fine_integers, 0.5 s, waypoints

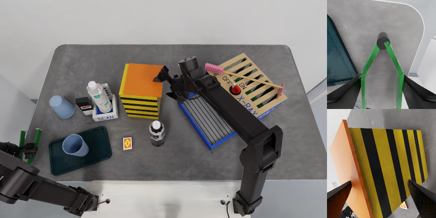R 431 23 201, 31 70 -65, -27 -59 -76, 89. L 183 588 66, 14 2 -99, -13 99 0, 61. Camera 2 8 893, 43 1 -90, 2 -100 0
43130,2334,20080,-22337,4873,-2130,8900,18289,58767,6554,-1917,29908,139,6056

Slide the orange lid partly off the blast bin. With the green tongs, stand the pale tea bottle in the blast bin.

42947,-890,19599,-22551,5052,-2069,8830,18358,58798,6848,-1897,29858,156,5796
